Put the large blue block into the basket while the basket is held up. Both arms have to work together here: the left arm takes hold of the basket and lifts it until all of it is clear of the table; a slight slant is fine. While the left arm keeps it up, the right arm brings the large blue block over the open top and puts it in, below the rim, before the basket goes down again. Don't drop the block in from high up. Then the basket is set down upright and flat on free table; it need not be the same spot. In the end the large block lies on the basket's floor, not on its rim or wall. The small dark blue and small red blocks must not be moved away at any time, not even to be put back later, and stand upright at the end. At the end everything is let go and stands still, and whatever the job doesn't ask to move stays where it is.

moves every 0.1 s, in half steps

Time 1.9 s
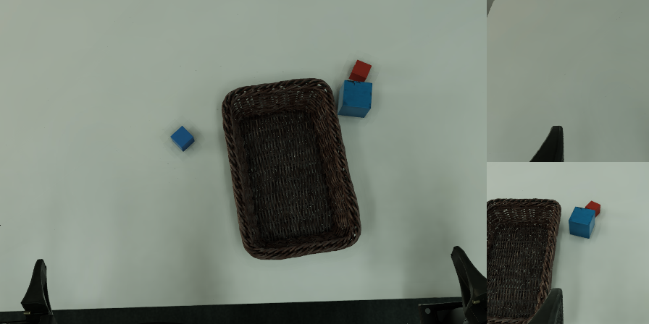C576 R576647260478552582597505524100 L429646254491553584600507506100

R498502508496498496468 L506504506496502498460
R493502514492494494468 L511508511492506494460
R486508531483488485482 L527518523481512485475
R481508547477482479500 L542526536473518479494
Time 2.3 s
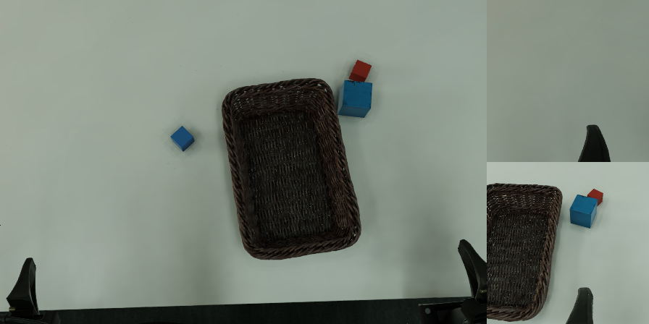C576 R575649262477560577596501527068 L431649256497559580600504502061

R479506561475476477500 L554528543469518476500
R478504567475474479500 L560524543467518474500
R480508573477472481500 L564524543467518474500
R480510575479468481500 L566522544467516476500
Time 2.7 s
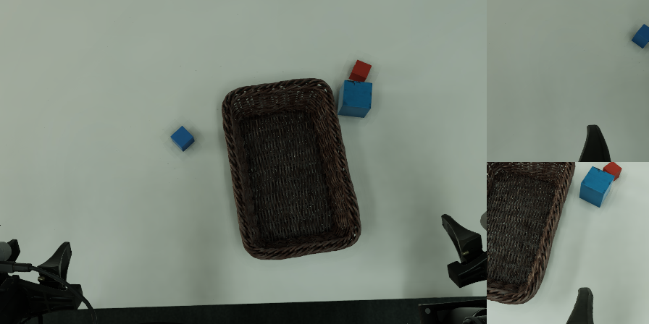C576 R572652271476575561591495542068 L440655261513575565599490492060

R482514579481466483500 L570522542467514476500
R484516581481464485500 L574522540467510478500
R486520581483466489500 L574522538469508480500
R488524581484464491500 L576524538469506480500
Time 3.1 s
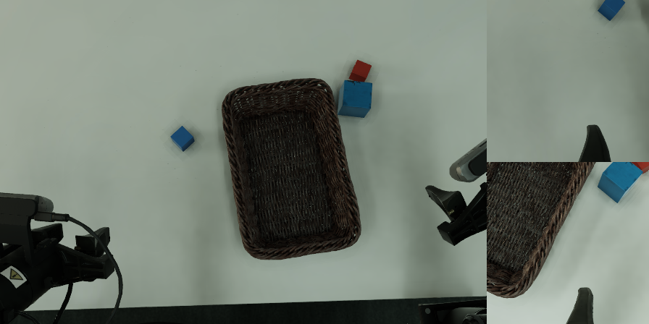C576 R569656283472585545579495560068 L451661266525585546597478488060

R488530581486464493500 L576526536471504482500
R490532580488464493500 L578526534473502485500
R490536580490466495500 L576528532473500489500
R492540578492466498500 L577530530473500489500
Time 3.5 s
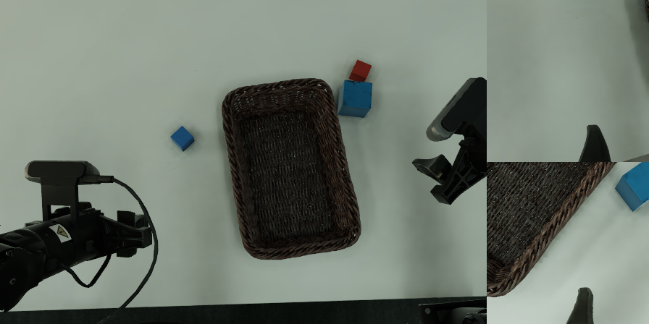C576 R567663295467590529565499576068 L462666270531590529595470491060

R492540576494466500500 L577532528474498491500
R492544576496468502500 L577534528476496491500
R492546574498468504500 L577536526478494493500
R492548572498468504500 L577538526478494493500
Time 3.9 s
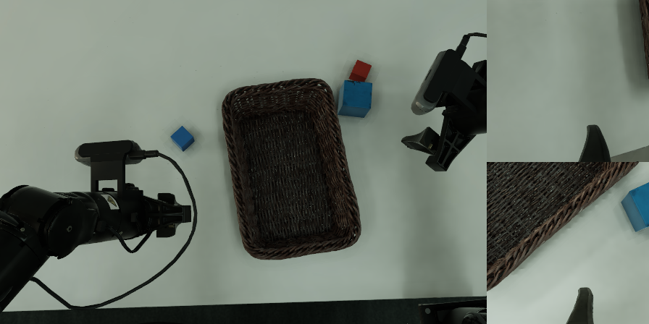C576 R565671306462591518549503587068 L474674274533593514594467497060

R492548572500468504500 L577538524480492493500
R492550568502468506500 L577540524480492493500
R493550564504468508500 L577540522482490495500
R493546560504472508500 L571536522484490495500
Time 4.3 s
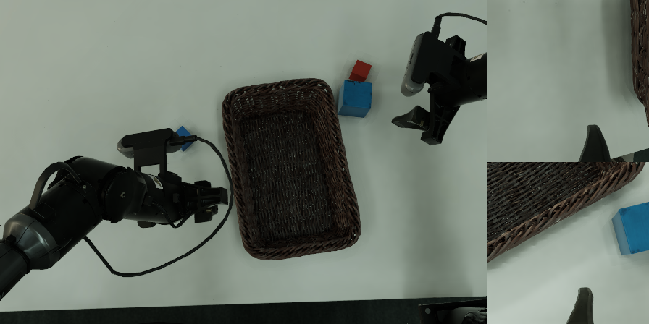C576 R563679317457589512532503595068 L485681276534594504594466504060

R496534544504480506500 L553526517488492495500
R496528536504482506500 L543522514492492496500
R496526530502484506500 L539518512494494498500
R497524528502486506500 L537518512494494498500
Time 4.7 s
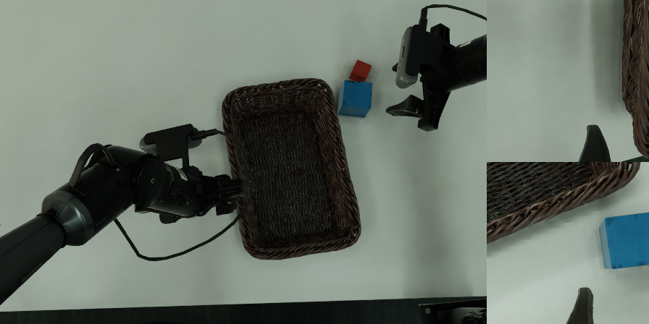C576 R562685323454588509521501598068 L491685278535594500593466509060

R497518520502490504500 L532512510496494498500
R499514516502492504500 L528510507496494498500
R499512516500492504500 L526508507496496498500
R499512516500492504500 L524508507
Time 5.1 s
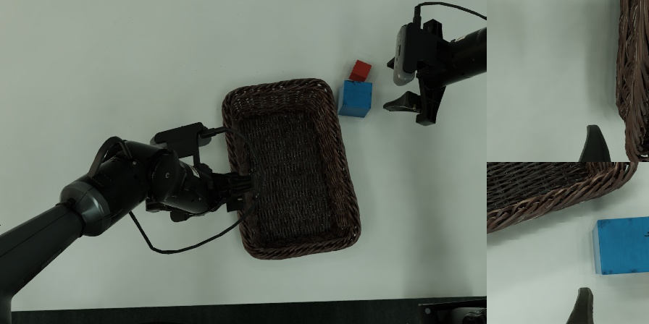C576 R562687326453588508516500599068 L494687279535594498593466512060

R499512514500492506500 L524508507498496496500
R499510510500494506500 L520506505
R500508508500496504500 L518506507
R500508508500496504500 L518504507500498498500
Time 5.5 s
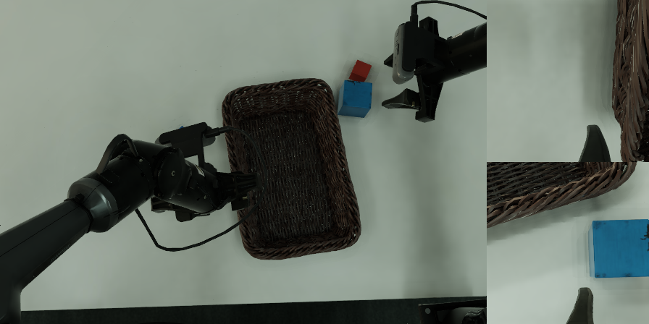C576 R562689328452587507513499599068 L496689279535594498593465513060

R500506506 L516504507
R500504504 L512502505
L510500505
L510500505
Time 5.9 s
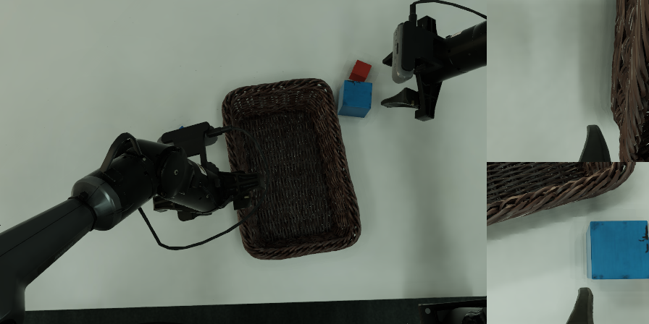C576 R561689328451587507512499599068 L496689279535594497593465513060

L510500505
L510500505
L508498502
L506498502
